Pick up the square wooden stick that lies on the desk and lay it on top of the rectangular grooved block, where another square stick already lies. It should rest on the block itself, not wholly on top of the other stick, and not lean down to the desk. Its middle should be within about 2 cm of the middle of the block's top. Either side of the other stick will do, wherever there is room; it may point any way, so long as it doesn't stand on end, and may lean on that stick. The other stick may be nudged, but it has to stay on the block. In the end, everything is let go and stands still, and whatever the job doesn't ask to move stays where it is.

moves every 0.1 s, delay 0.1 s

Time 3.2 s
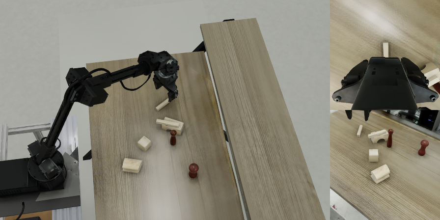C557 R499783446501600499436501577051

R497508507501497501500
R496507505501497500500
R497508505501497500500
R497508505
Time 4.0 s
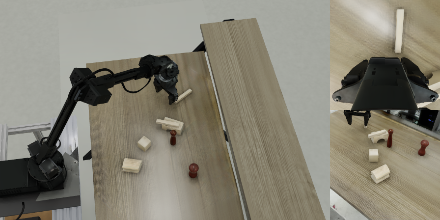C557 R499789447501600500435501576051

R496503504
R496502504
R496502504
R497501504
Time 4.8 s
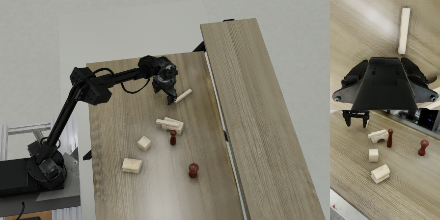C557 R498790448500600500433500574051

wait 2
R514495505
R527489510500502500500
R533489512500503501500
R521496504
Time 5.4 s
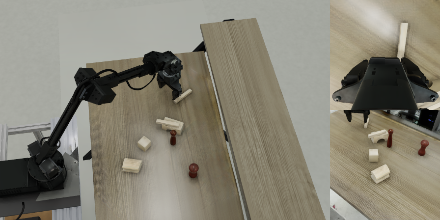C557 R505787453500600500433500574051

R520502502
R521503503499502501500
R523503504
R519504502499503500500
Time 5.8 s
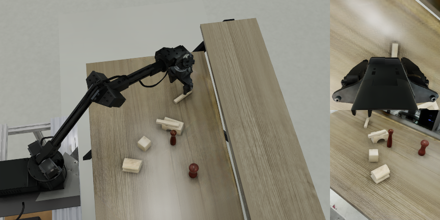C557 R512786456500600501434500575051

R516505500499503500500
R510505499
R508506497
R508506497
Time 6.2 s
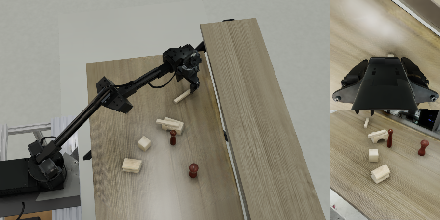C557 R516788458500600501434500575051

R508507497
R507509496
R504508494
R503503494
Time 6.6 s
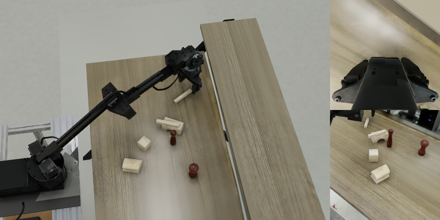C557 R517790458500600501435500576051

R503499495
R503498495
R503499495
R503499496
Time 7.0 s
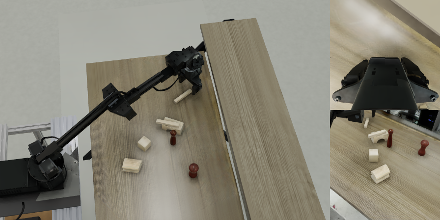C557 R517790458500600501435500576051

R502499498
hold
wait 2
R501504501501501499500
R501507502502501498500
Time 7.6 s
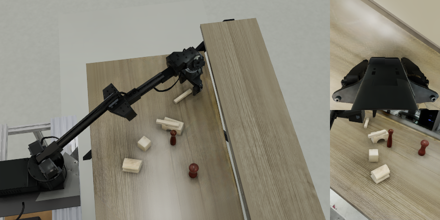C557 R518790457500600500435500576051

R502508501503501497500
R502508501503501497500
R502514500502501498500
R502512501502501498500
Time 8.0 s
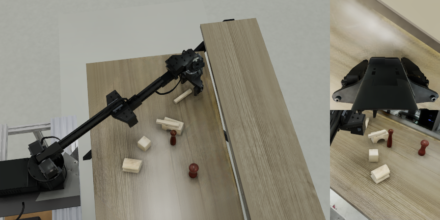C557 R519793457503600503436500576051

R501506501
R501502501
hold
hold
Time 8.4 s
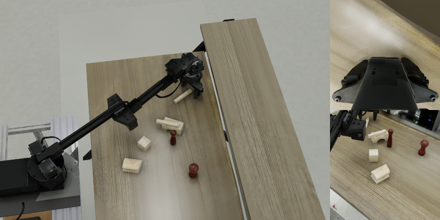C557 R519794457505600505436500577051

hold
R498502502500499500460
R496503504500497501460
R496503504500497501463
R497501504500498500482
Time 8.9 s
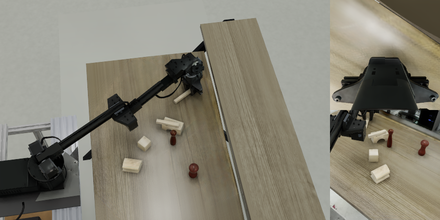C557 R519795457505600504436500577014

R498501503500499500492
R498502502500499501492
R497502502500499500492
R498500503
R498503502
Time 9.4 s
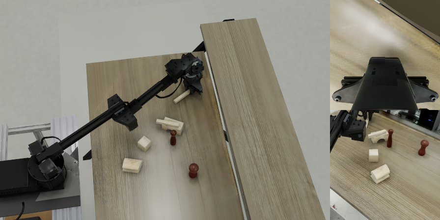C557 R519795457506600505436500577009

R498502501
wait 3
R499501501
hold
R499484501498500503492
R499468501496500504492
R500459492498505501492
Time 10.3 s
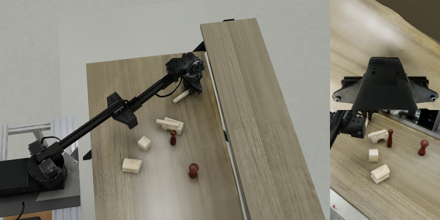C557 R518794457499600500435499576009

R503454485500510499492
R503473485502508497492
R502484481501512497492
R501480473501518497492
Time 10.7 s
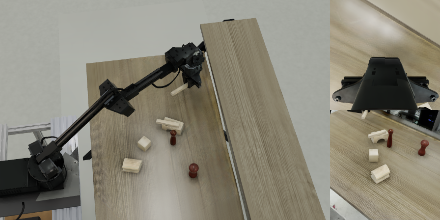C557 R517785455500600500441500581009

R503475471501520496492
R504479469501520496492
R503486469500520496492
R503489468500520497492
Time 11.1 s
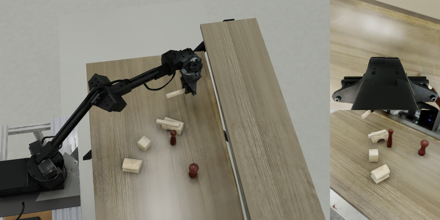C557 R515780446501600501467499594009

R503490467500520496492
R503492466500520496492
R502493467500519497492
R503494468499519497492
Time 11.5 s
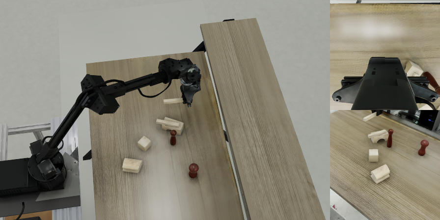C557 R514779437503600501489500599009

R503495477499513497492
R503496480500511497492
R502498480500511497492
R502499480499511497492
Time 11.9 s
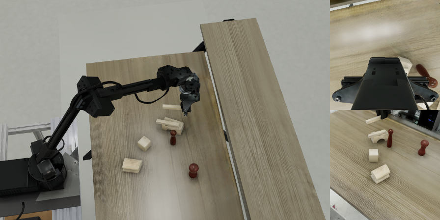C557 R514779430504600500507500600009

R503498483499509497492
R503499487500506498492
R503501489500505498492
R504502490500506497492
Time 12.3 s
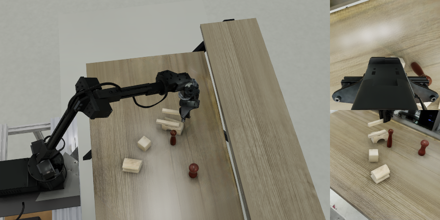C557 R514781427504600499516500599009

R503503491499505498492
R503503491499505498492
R503502491499504498492
R502499492
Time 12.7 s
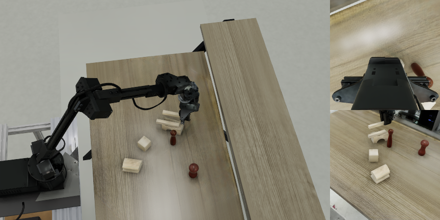C557 R514783426505600499522500598009

R503498493
R503498494
R504497494
R504497494
R502498495
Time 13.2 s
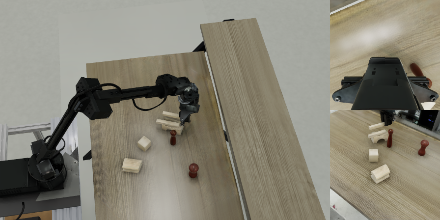C557 R514783425505600498522501597009

R501498497
R501498498
hold
hold
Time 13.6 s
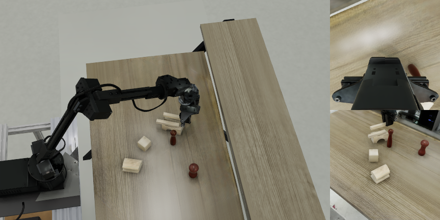C557 R514783424506600498523501597009

hold
R500503500
R500507500
R499509499
R498510500500499501492
R498508500
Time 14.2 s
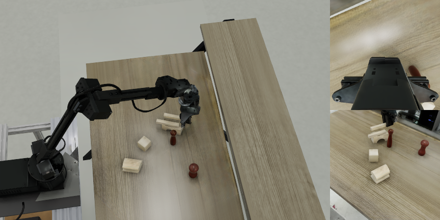C557 R515784424508600499523500597009

R498509499
R499510500
R498510500
R498507500
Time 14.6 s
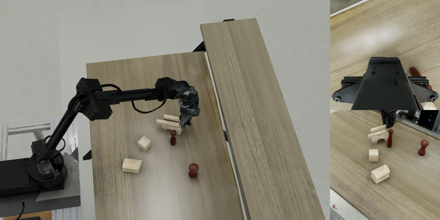C557 R515786423508600499523499597009

R499505500
R499504500
R499504500
R499502500
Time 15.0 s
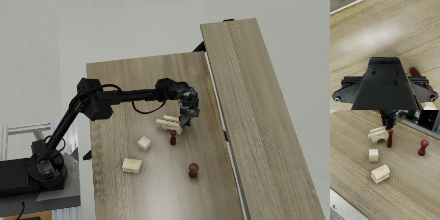C557 R514787423508600499523500597009

hold
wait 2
R500500500500500501517
R500500500500500501517
R500500500500500500514
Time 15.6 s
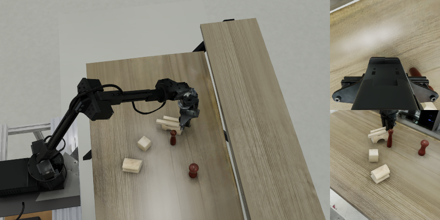C557 R514787423507600498523500597023

hold
hold
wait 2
R505495500
R509490498
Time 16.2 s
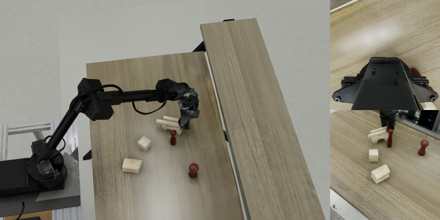C557 R514787423506600498524501597026

R509479498
R509469498
R507461499
R504457500
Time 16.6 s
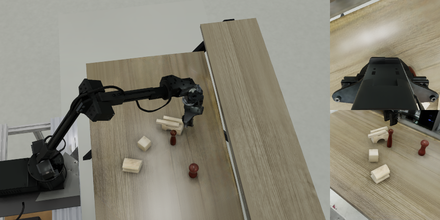C557 R517780422504600497524502597026

R503471500
R502487500
R500497500
R500498499
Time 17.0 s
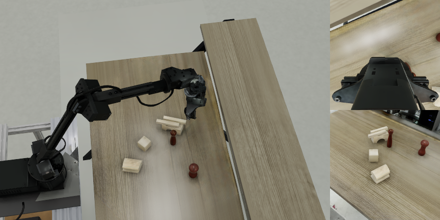C557 R518771422506600498524501597026

hold
hold
hold
hold
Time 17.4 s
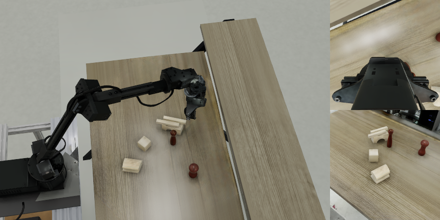C557 R518771422506600497524501597026

hold
hold
hold
hold
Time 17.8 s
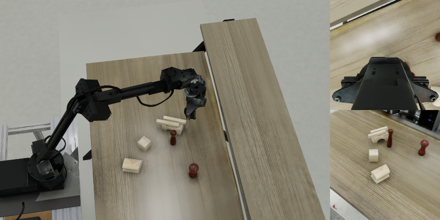C557 R518771422506600497524501597026

hold
hold
hold
hold
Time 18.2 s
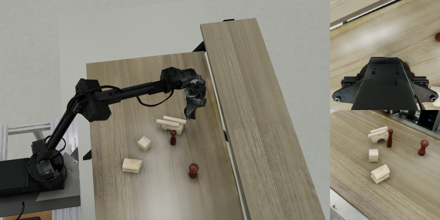C557 R518771422506600497524501597026

hold
hold
hold
hold
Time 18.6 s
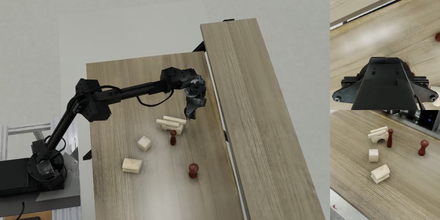C557 R518771422506600497524501597026

done
